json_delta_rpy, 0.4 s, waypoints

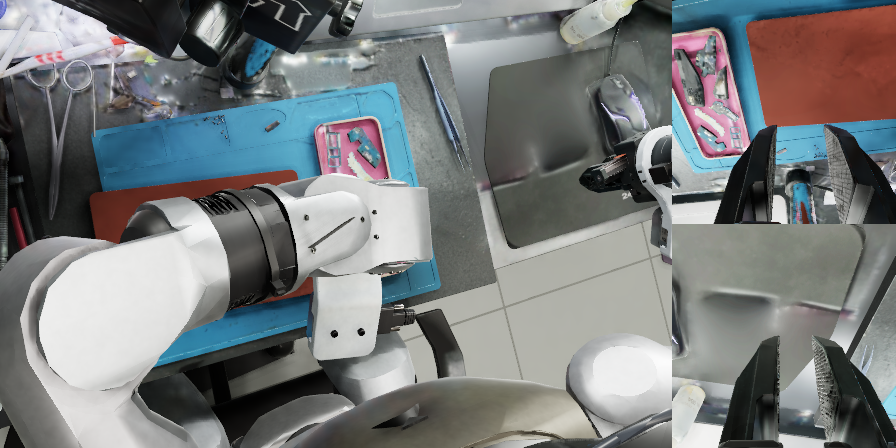R 123 -366 90, 0 -1 -100, -8 100 -1, 17. L 171 -24 133, -1 0 -100, 30 95 0, 26. Camera 210 140 702, -6 -33 -94, -34 -88 33

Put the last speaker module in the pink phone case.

{"right": {"position": {"x": 0.1, "y": 0.0, "z": 0.0}, "grip": 0.19}, "left": {"position": {"x": 3.1, "y": 17.8, "z": 1.8}, "rotation": {"roll": 0.1, "pitch": -0.5, "yaw": -0.6}, "grip": 0.31}}
